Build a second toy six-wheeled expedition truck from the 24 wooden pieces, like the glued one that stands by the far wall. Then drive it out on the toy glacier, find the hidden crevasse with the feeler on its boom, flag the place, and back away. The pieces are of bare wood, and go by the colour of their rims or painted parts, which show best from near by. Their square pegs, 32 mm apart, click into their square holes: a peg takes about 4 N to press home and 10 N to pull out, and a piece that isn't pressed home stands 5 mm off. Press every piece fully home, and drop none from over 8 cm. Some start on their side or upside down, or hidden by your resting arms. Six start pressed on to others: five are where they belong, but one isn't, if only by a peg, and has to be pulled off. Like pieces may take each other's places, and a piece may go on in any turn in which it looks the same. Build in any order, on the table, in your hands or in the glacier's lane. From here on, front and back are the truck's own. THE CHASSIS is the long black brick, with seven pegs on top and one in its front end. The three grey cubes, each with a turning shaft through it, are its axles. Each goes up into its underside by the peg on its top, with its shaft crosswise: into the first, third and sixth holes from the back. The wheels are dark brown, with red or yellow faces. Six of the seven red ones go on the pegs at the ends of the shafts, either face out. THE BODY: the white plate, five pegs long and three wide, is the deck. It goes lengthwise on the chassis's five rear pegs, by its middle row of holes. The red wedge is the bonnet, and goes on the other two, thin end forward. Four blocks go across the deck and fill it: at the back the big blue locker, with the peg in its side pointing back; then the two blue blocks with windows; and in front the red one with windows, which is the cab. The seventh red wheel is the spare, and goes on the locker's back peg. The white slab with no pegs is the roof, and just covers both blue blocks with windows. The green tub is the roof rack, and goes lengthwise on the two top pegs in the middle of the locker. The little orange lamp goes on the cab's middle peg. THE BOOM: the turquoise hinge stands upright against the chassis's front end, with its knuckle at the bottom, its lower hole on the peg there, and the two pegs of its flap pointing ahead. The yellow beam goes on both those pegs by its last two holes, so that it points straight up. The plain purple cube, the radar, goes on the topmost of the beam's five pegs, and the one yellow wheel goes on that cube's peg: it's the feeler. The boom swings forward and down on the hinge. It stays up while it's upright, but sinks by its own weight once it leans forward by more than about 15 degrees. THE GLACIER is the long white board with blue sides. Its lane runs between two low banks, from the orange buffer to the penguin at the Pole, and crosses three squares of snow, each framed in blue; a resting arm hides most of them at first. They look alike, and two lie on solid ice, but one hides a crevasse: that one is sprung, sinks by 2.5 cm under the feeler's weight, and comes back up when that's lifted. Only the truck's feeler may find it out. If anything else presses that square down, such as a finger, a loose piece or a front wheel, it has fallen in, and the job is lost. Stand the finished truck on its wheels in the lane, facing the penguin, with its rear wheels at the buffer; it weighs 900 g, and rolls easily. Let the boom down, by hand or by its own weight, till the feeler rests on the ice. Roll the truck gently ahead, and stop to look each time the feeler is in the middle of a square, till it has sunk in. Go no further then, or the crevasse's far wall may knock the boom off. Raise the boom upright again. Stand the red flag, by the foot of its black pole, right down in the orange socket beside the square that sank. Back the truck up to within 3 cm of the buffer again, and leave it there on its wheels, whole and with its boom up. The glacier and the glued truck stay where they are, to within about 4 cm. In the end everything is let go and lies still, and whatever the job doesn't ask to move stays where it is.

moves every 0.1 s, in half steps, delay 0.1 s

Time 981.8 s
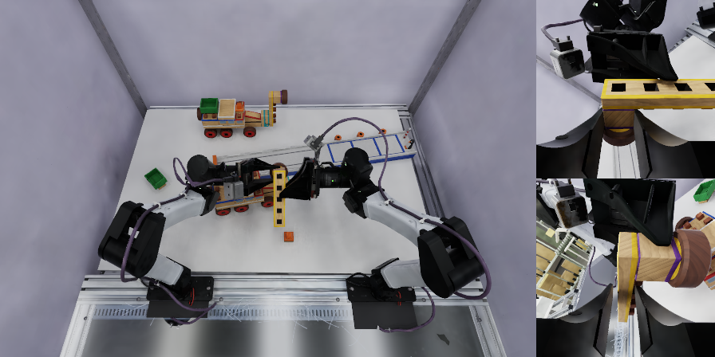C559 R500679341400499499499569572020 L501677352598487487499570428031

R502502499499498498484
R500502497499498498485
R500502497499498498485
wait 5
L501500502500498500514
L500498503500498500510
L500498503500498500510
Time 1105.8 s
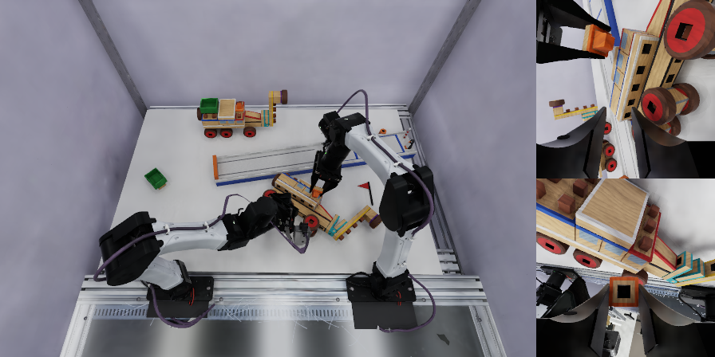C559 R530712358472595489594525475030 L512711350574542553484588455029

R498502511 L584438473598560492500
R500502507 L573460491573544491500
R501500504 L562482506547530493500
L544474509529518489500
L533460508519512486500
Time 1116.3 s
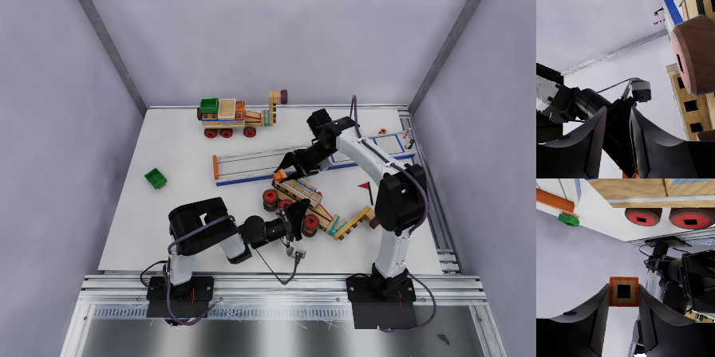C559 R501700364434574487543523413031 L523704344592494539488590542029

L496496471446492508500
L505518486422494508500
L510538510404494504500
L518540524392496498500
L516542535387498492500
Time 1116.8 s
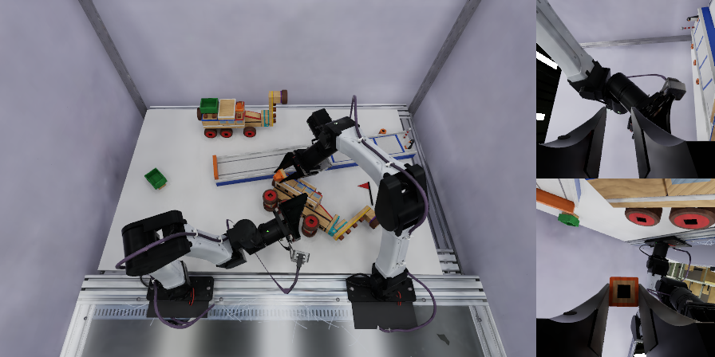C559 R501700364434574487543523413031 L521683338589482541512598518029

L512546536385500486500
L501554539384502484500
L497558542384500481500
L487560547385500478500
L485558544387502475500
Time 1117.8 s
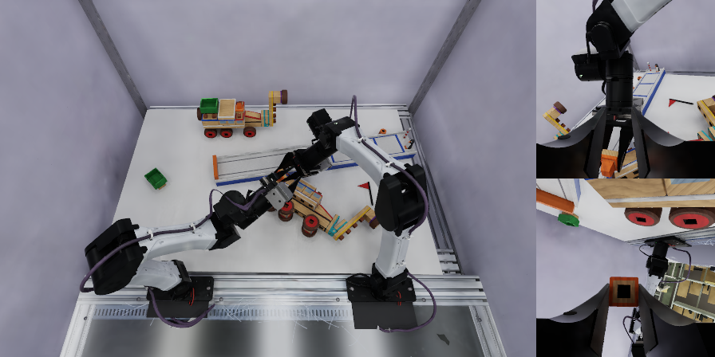C559 R501700364434574487543523413031 L514670351578477558562534429029

L470568520392516458500
L466578515392518458500
L462592513392520458500
L459602508393522457500
L458602507394522454500
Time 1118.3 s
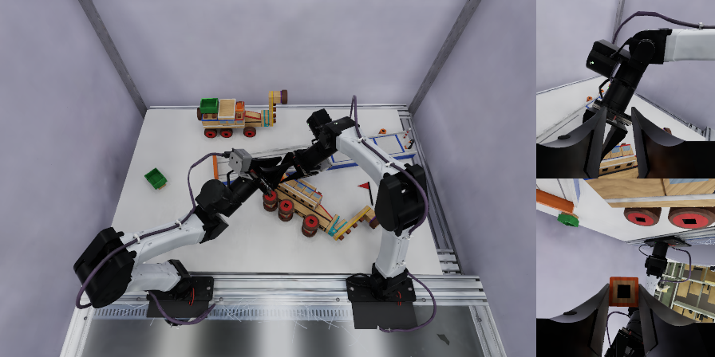C559 R501700364434574487543523413031 L504666357572473564557471423029

L455596503398522449500
L454590502401520447500
L451592501405518446500
L452596503407516445500
L469608508417512455500
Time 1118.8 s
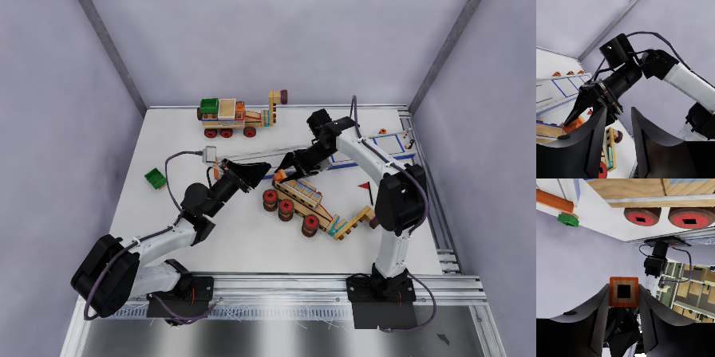C559 R501700364434574487543523413031 L491672359567473569528423443029

L487618512424508464500
L522636516433508487500
L543648518440506507500
L539622516455504516500
L526598511464502519500
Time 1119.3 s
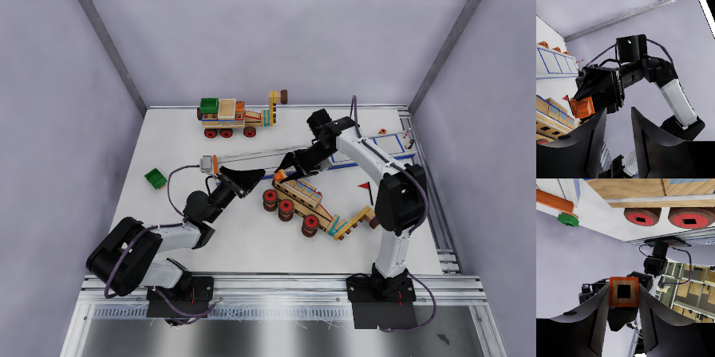C559 R501700364434574487543523413031 L490683360566478572505406468029

L510574513471498519500
L507570512474498519500
L507574512474498522500
L507576512474498522500
L507576512474498522500
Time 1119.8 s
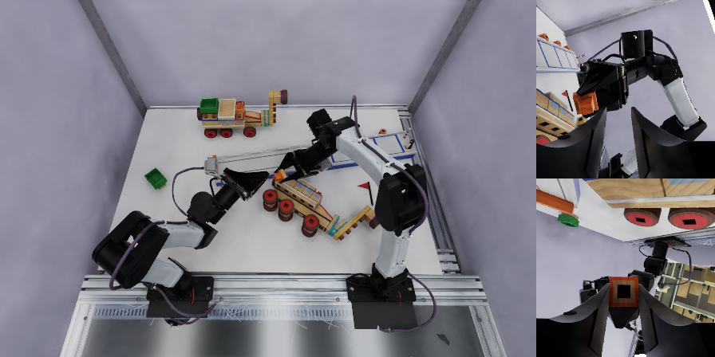C559 R502700364434574487543523413031 L492685360566479572503405469029

L507576512474498522500
L508574511474500522500
L509568508477500519500
L508560507480500517500
L506548505484500515500
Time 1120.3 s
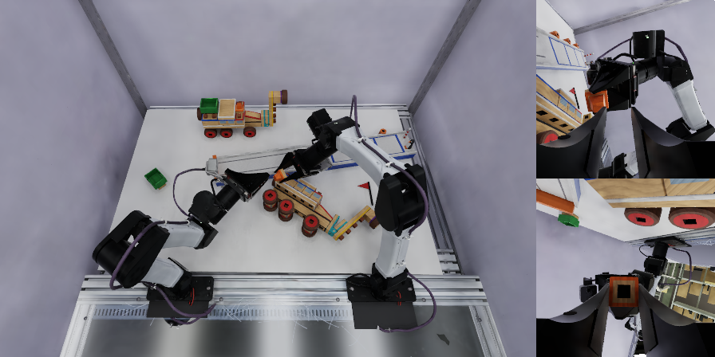C559 R501700364434574487543523413031 L492689361566485574507404474029

L504536502488500511500
L503524500490502507500
L503512500495502504500
L502504499
hold
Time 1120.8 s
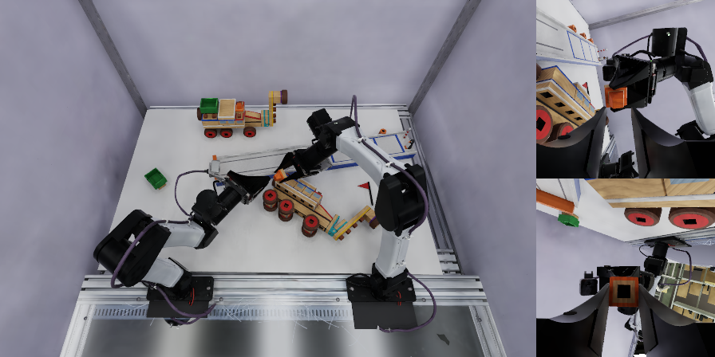C559 R501700364434574487543523413031 L492695361566494575513403481029

L500494500
L500492500
L500492500
L500492500
L500492500
L502494499
L502494499
L502494499
L512498503500500500500
L522504506498498501500
L526508511
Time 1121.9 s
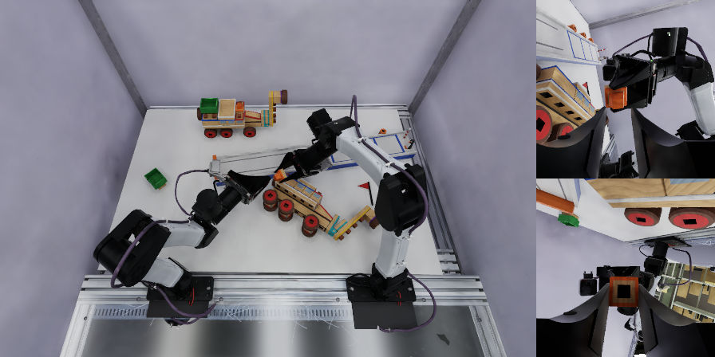C559 R501700364434574487543523413031 L493694362567494574513403481029

L524516512494496502500
L514516515495492504500
L511508514497492502500
L512506513498494501500
L514512515497494502500
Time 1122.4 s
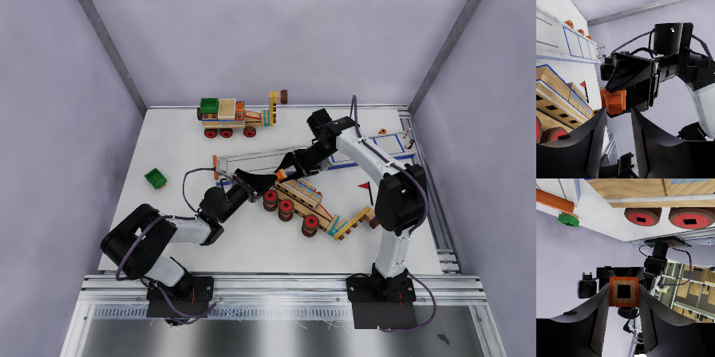C559 R501700364434574487543523413031 L498695363567495574513403481029

L515512516
L508508511
L503506508
L499504506498496501496
L499504506
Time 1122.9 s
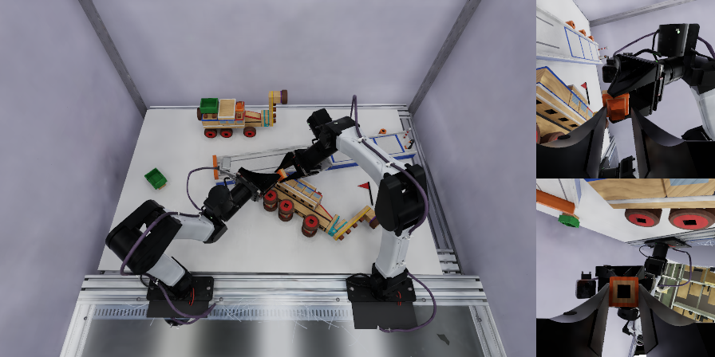C559 R502700364434574488543523413031 L500696364567496574514403482029

L499504506
L499502506
L501502504
L501502504
L501502504500498500475
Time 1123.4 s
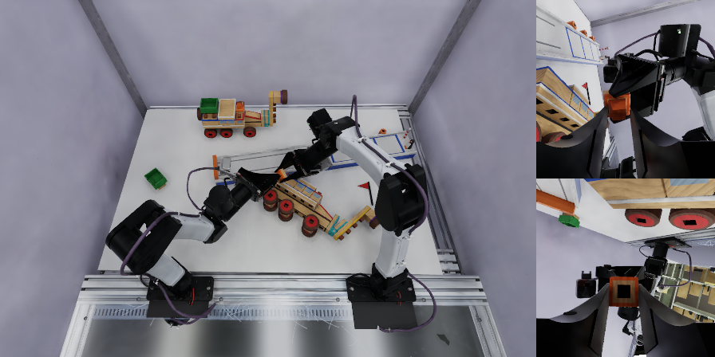C559 R502700364434574488543523413031 L500696364567496575514403483026

L498502504500498500475
R498500497 L500496503502498499482
R496500495 L498496501502498499482
R496500495 L498496501502500499482
R496500495 L498496501
R496500495
R498500497
R498500497
R498500497
R498500497
R498500497
R498500497
R498500497498500501516
R498500497498500501516 L502496499
R498500497498500501515 L502496499
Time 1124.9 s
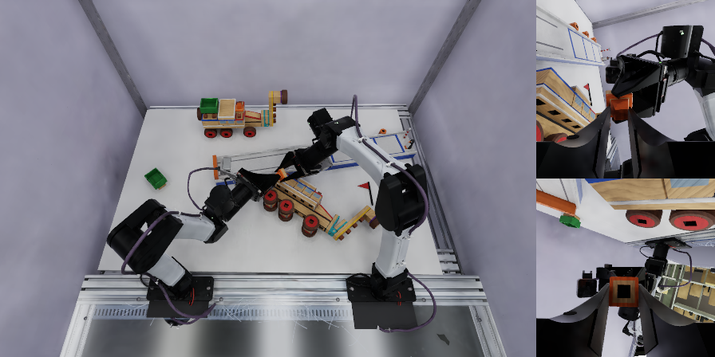C559 R502700365434574488543524413037 L500696365566497575515403483019

L500504497
R506504505 L499512496
R508504504 L499514496
R508504504 L499514496
R522498509 L499514498
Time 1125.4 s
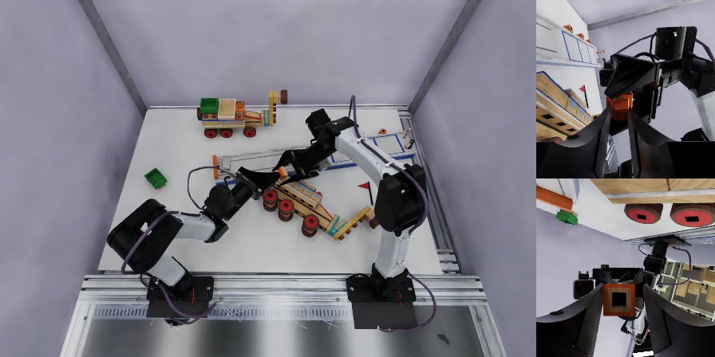C559 R501700364433573487544524413046 L500694365566494575513403481019

R535490514500502497500 L499514498
R553478521 L499514498
R564466522 L500512497
R574464515507496492500 L486536515493494525490
R582476504508490487500 L473560535492488546490
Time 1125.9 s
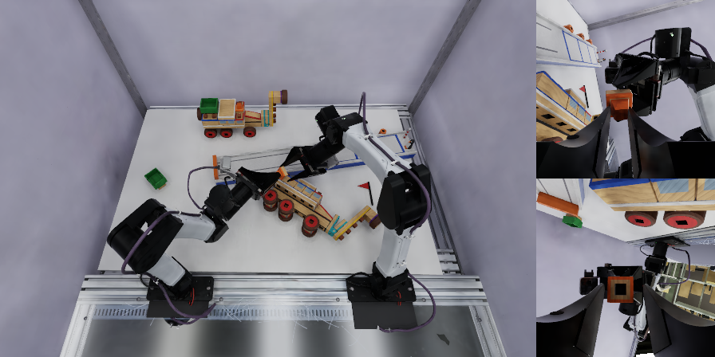C559 R508698367434574489541524412046 L500695365566495575514403481019

R611496495513488478500 L453560557493484565490
R638508495521490467500 L436536575499482573490
R662516490527490460460 L414508576503484575490
R672514477531490455460 L400502567501486582490
R673522454528488450466 L382502545496488585490
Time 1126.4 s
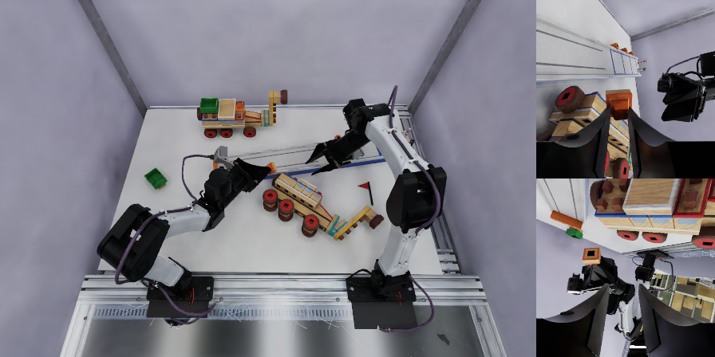C559 R529697369442581496545527415019 L490702376555519582547413488019

R669534442521488447495 L373500530490492587490
R664544433514486445500 L363494507486496585490
R661550428511484444500 L357488489482500583490
R658554421507484442500 L355482463478506581490
R653554414504484442500 L358478443474510579490
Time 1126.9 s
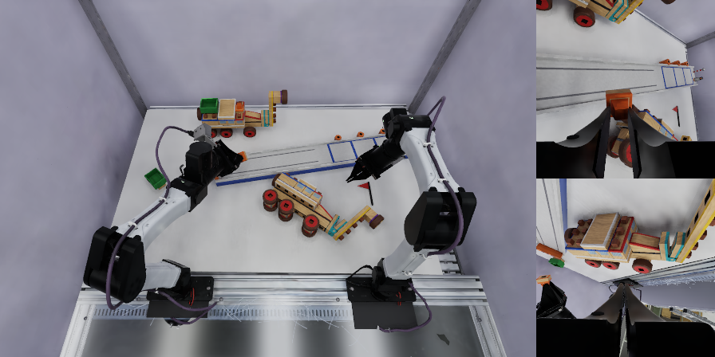C559 R558702360464593505554525420000 L467698384534542584581442496019

R646558412503484443500 L363474420472516576490
R642562412501484444500 L371472404468522574490
R625572417499486448500 L381474386464530569490
R613580421497488452500 L390474375460536567490
R581584448498490464500 L408478369458548564490
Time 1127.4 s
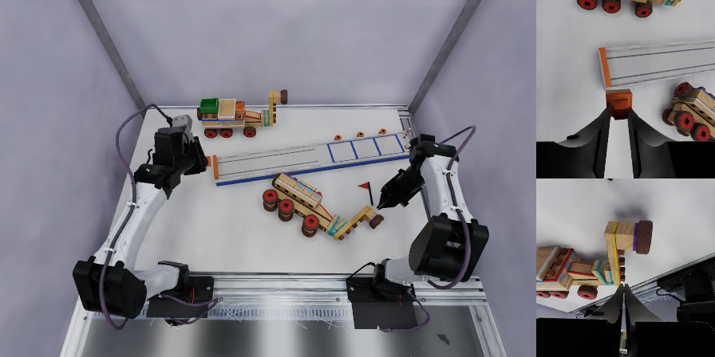C559 R580713342489599505562511422000 L442690374516563576598479497019

R556584468500494473500 L423478366454560559490
R534576485497496482500 L446482380454576552490
R522568486493498488500 L465486396452590546490
R521542492494498489500 L488500427450602537490
R522526496496498491500 L504510448451610529490
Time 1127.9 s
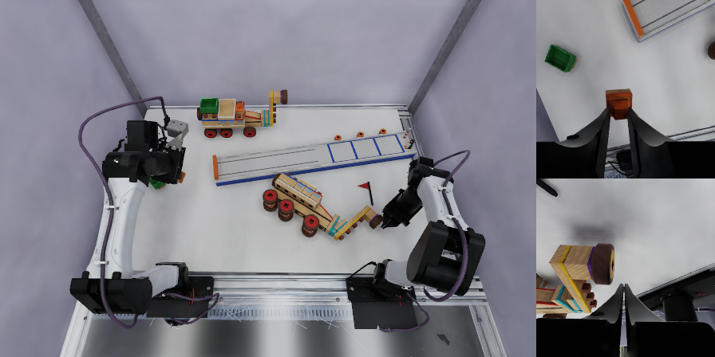C559 R585727334496600502565504424000 L429684358513582555593508465019

R522514499496498491500 L516514468457608517490
R520510497496500491500 L520510480462602506490
R518510491493500490500 L520506490472578499490
R517510490491500492500 L517502500479556495490
R514510489492500493500 L513498490488534494490
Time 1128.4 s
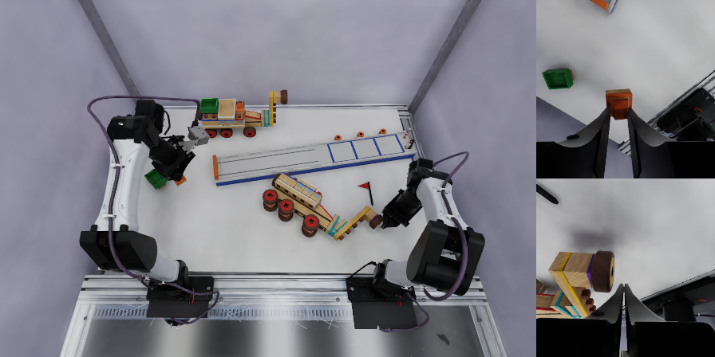C559 R586729335498600504565504424000 L430686358525594523560504420019

R511506492494500495500 L510492483492520493490
R506502495 L509490478495512494490
L509488478495508494490
L507488480495504494490
L509488481495504494490
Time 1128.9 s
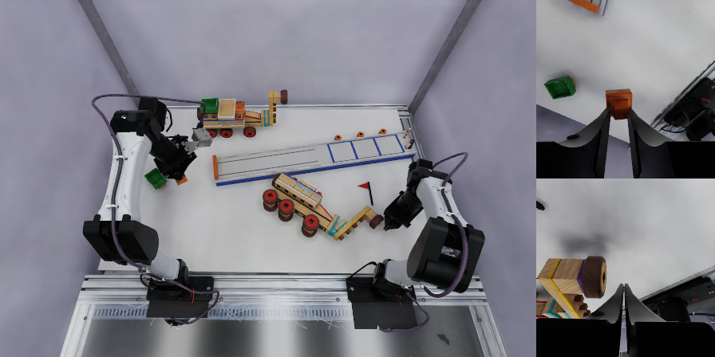C559 R588730334501600500565500424000 L430687359528594518551501414019

L505490484495502494490
L503496488
L501498492
hold
hold
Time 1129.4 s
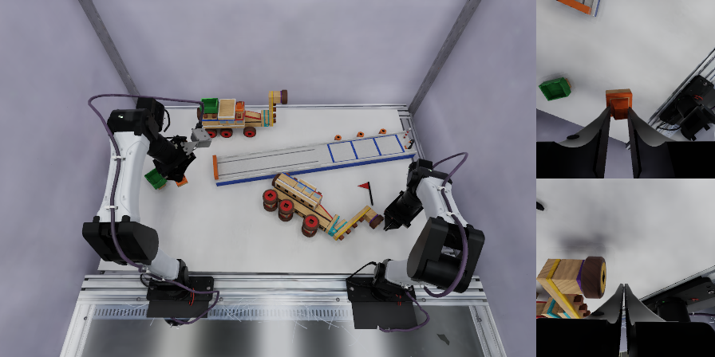C559 R588730334501600500565500424000 L431686356531594515550498414019

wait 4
R490500510501504502500
R482500516501506502500
R481500521501504502500
R483498527501500502500
R489496533504496502500
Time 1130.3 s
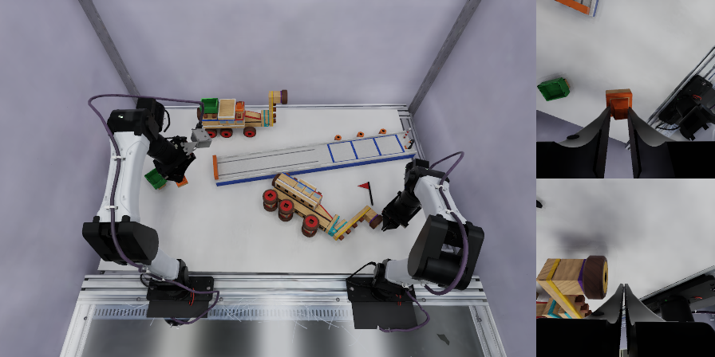C559 R586731334500600498565498424000 L431686356531594515550497414019

R493494535506492501500
R493492535507490500500
R493492535507488500500
R495492536507486500500
R495494536507484500500
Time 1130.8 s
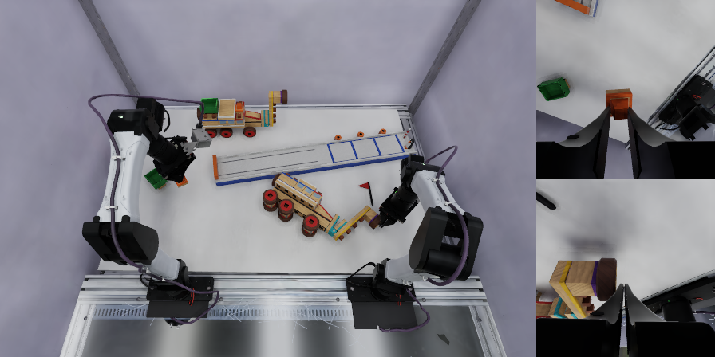C559 R585731337500600497568498427000 L431686356531594515550497414019

R493494535507482500500
R492494536508482501500
R493494535508484501500
R493494535508484501500
R493494535510486500500
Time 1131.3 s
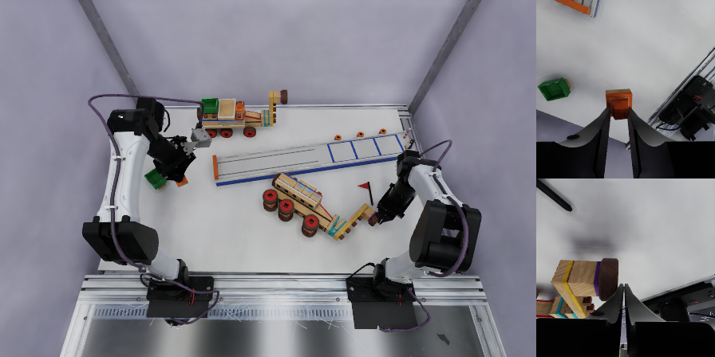C559 R584731340500600496574498432000 L431686356531594515550498414019

R491494534510486500500
R493492530510490500500
R495494526508492501500
R497494522508494501500
R495494521508496501500
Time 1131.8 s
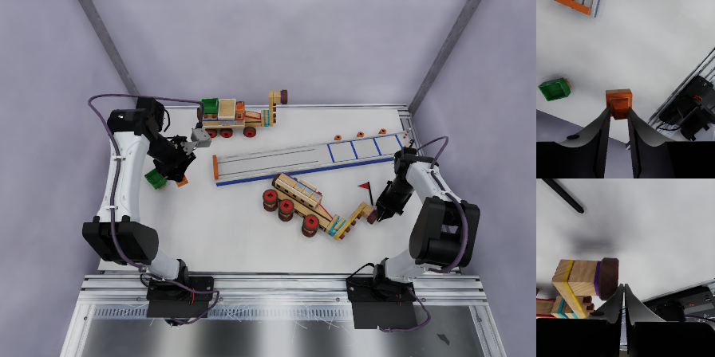C559 R584731342500600497577498436000 L431686357531594515550498414019

R495494521508496501500
R495494521508498501500
R497494520507498500500
R497496517507498500500
R497498510
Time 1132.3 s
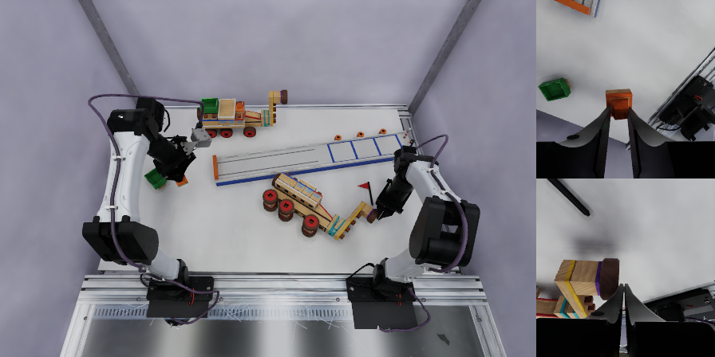C559 R584730344500600499578499437000 L431686357531594515550498414019

hold
hold
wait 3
R509496481496500501500
R517490463491498502500
R516460461490496503500
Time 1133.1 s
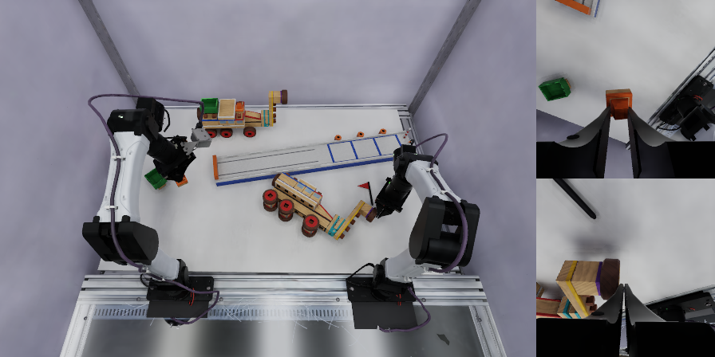C559 R583730345500600500579500438000 L431686357531594515550498414019

R510430460490498503500
R494408489496480501500
R481402514503462500500
R459418533507442500500
R439436538506426501500
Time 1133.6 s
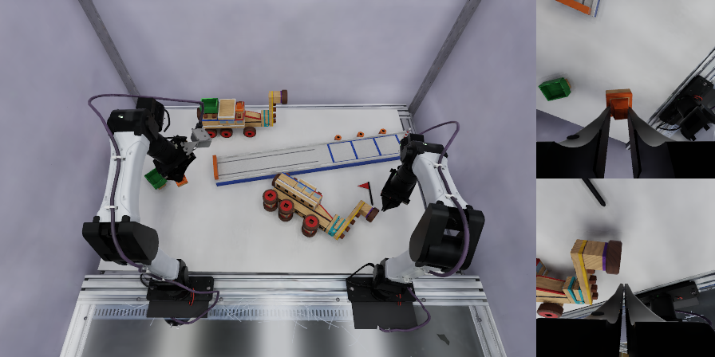C559 R584717347500600504585502447000 L431686357531594515550498414019

R425460540503418500540
R421472541504418499540
R416480537506418498540
R413482537509418498540
R405486536509418498538
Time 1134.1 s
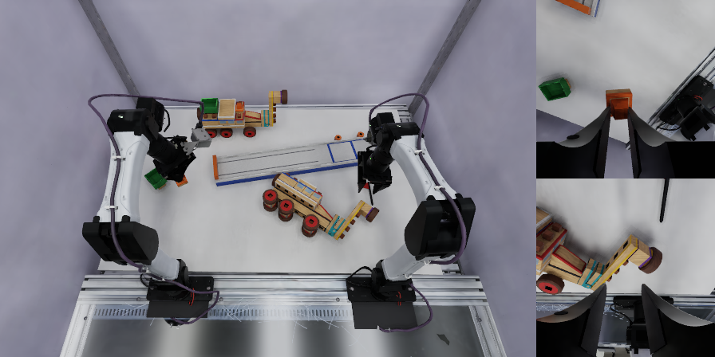C559 R567708358496599512600505496047 L431686357531594515550498414019

R402490535510418500525
R395498530512420499500
R393502530513422500500
R386506527517422503500
R380510526520424503500
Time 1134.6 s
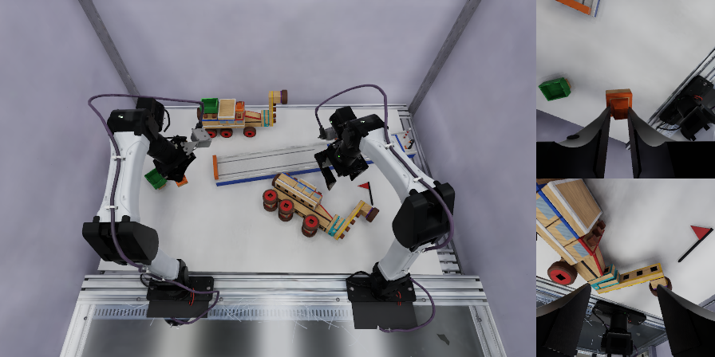C559 R546707364488598515588504547079 L431686357531594515550498414019

R383520520521428505500
R382528515519432506500
R415542503512452503500
R445554493506468501500
R478544494500484500500
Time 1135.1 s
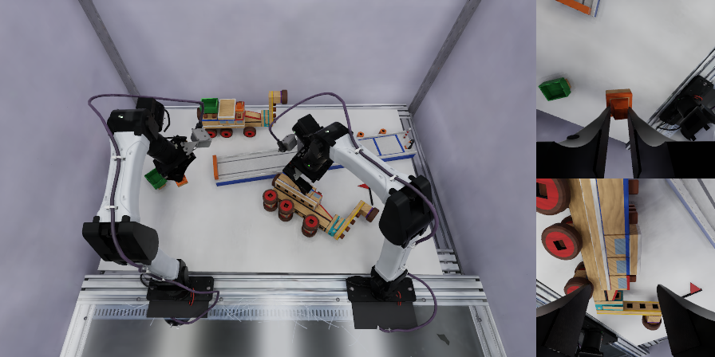C559 R524711364479596517561499579079 L431686357531594515550498414019

R499534496498494497500
R503520500
R503518500
R504518499
R505518496
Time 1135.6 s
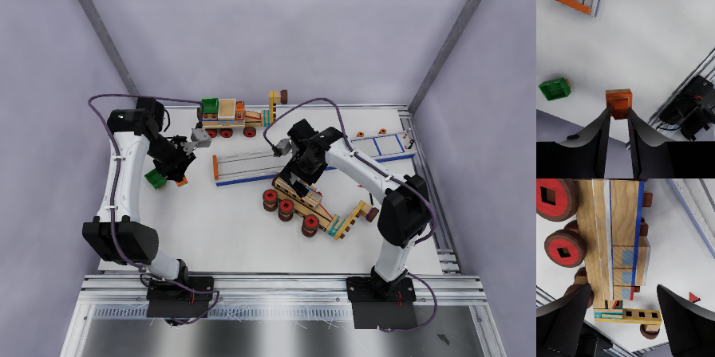C559 R522714364478596517558499582079 L431686357531594515550498414019

R505518496
R505516496
R504508499
hold
hold
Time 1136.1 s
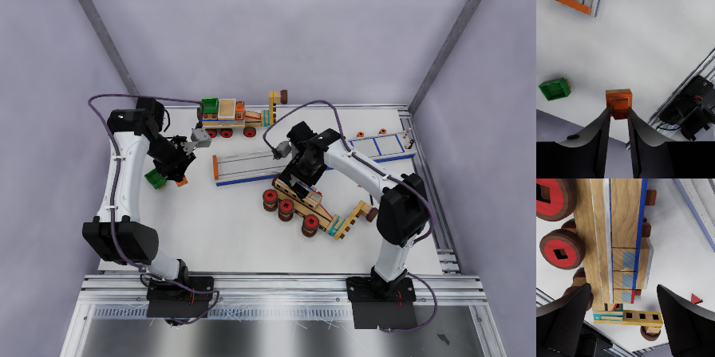C559 R522716364479597515557499582079 L431686357531594515550498414019

hold
R503514498
R505526496
R505528496
R503520500
R498512507
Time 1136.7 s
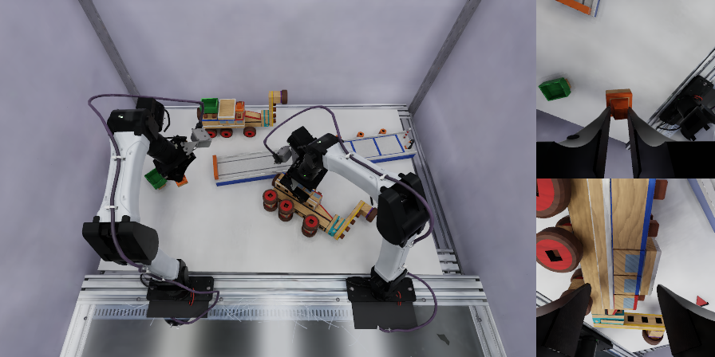C559 R524721362481597513557500582079 L431686357531594515550498414019

R498510507
R499510506
R499506506
R499506506
R498506504
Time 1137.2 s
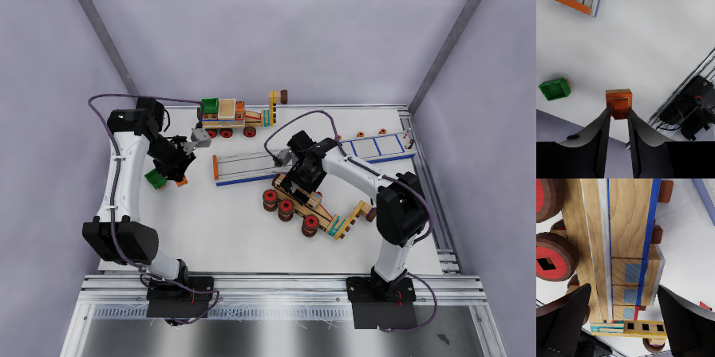C559 R523725362480597514557500582079 L431686357531594515550498414019

R498504504
hold
R501496504
R500494503501500502492
R500494503501500502492
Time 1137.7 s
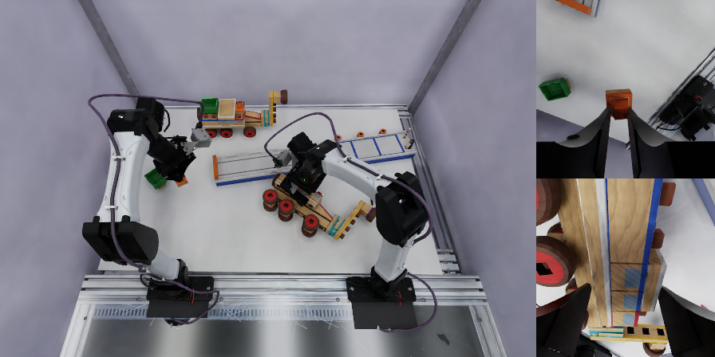C559 R523726362480597515557499582078 L431686357531594515550498414019

R500494500501500502494
R500496500
R500496500
R500496500
R500496500501500502460
R500496500501500502460
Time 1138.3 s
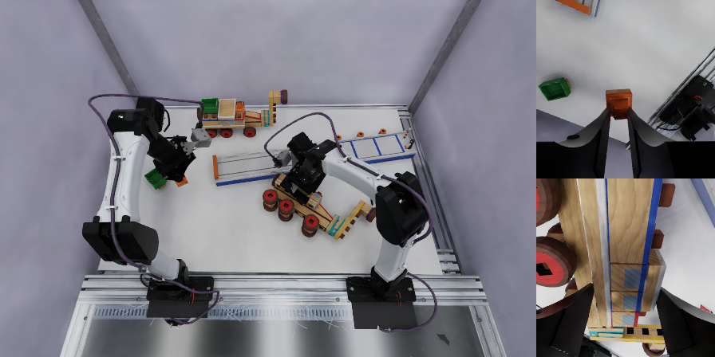C559 R523726363480597515557499582067 L431686357531594515550498414019

R499496498498500501460
R499496498498500501460
R499496498498500501460
R499496498
R499496498
R499496498
R499496498
R499496498
R499496498
R499496498
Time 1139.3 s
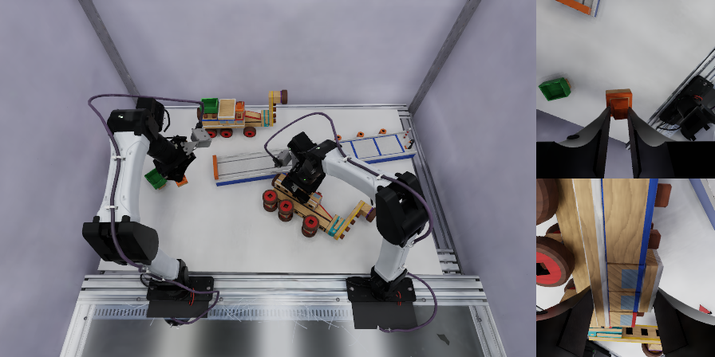C559 R523726363480597515557499582064 L431686357531594515550498414019

R497496500
R498496501
R498496501
R498496501
R503488498499500498490
R509482496498502497490
R508470501504504492490
R507460510513504490490
R504458515525506484490
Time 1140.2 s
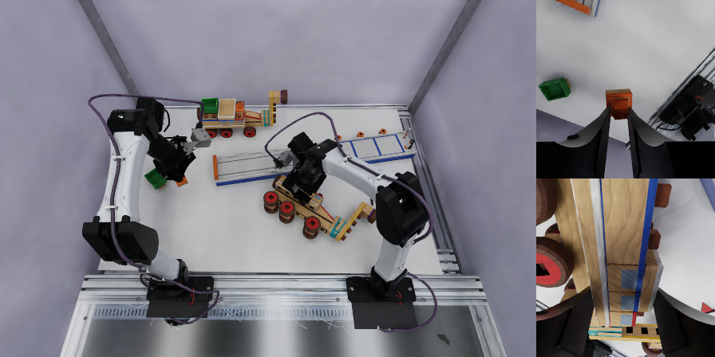C559 R525726361481598512557501582064 L431686357531594516550498414019

R499456523540508480490
R494446519548506477490
R495438516551506478490
R497434517553506478490
R501434519556508478490
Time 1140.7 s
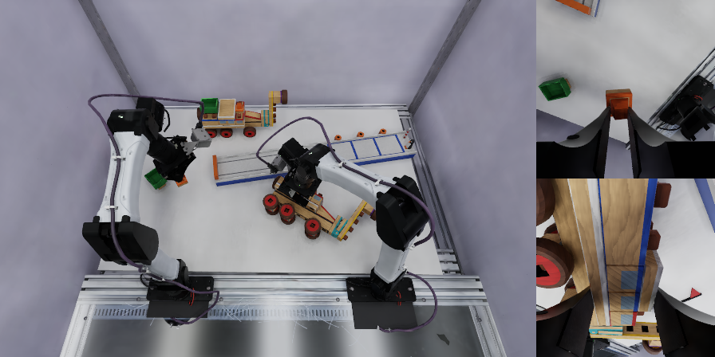C559 R523722359493597523554485583064 L431686357531594516550498414019

R501438522557506476490
R499440523557506476490
R496440528559504476490
R494438529562502476490
R489438533565500477490
